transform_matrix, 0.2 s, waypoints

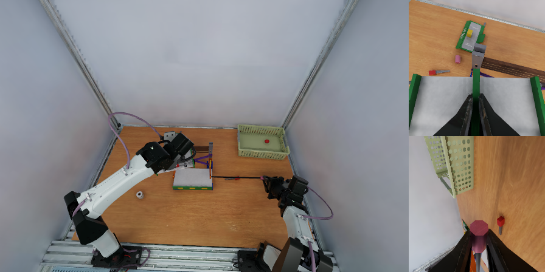R 322 -348 122, 79 29 -54, -57 1 -82, 16. L 353 86 272, 65 13 -75, 24 -97 4, 7. Camera -51 -64 895, 63 2 -77, 3 -100 0
right matrix: 0.233 -0.568 0.789 0.322 -0.957 0.007 0.288 -0.348 -0.170 -0.823 -0.542 0.122; gripper: 0.016
left matrix: 0.719 0.239 0.652 0.353 0.203 -0.970 0.132 0.086 0.665 0.037 -0.746 0.272; gripper: 0.007

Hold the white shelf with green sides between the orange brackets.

right matrix: 0.234 -0.568 0.789 0.322 -0.957 0.007 0.288 -0.348 -0.169 -0.823 -0.542 0.122; gripper: 0.000
left matrix: 0.714 0.094 0.693 0.356 0.089 -0.995 0.043 0.033 0.694 0.031 -0.719 0.271; gripper: 0.000
